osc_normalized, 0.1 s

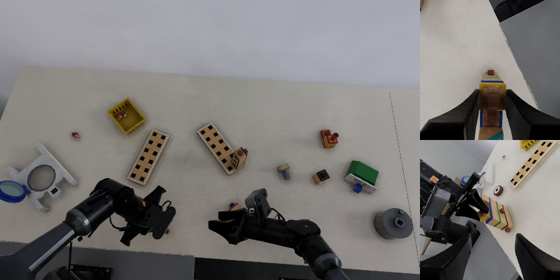R 179 -57 176, 16 91 -38, 50 -41 -76, 55. L 170 118 123, -12 -24 -96, -88 47 0, 30. Camera 71 -36 966, 39 2 -92, 6 -100 0

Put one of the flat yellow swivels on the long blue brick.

[0.000, 0.000, 0.000, 0.000, 0.000, 0.000, -0.12, -0.008, 0.008, -0.018, 0.009, 0.014, -0.002, 1.00]
